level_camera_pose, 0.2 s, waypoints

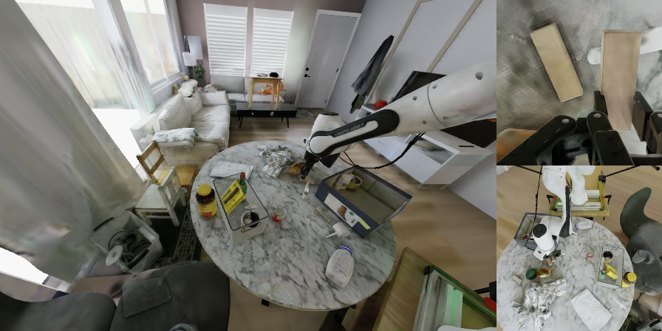R 338 532 589, 0 100 0, -68 0 -74, 24. Camera 609, 3 63 78, 100 -5 0
R585633397500600500432500426024

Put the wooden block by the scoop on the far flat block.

R585633398500600500432500427000
